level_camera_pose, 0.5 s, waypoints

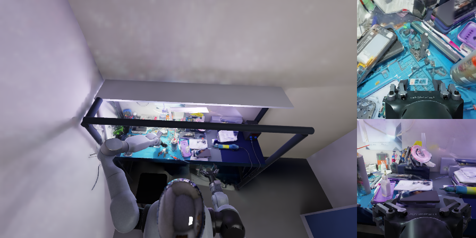R 254 1130 469, -10 29 95, 99 0 10, 102. L -105 1227 696, 28 89 37, 80 0 -60, 57. Camera 1239, 2 77 64, 100 -2 0
R563782367490529595599500510102 L474807424528589537580500440057

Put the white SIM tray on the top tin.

L474807424528589537580500440056
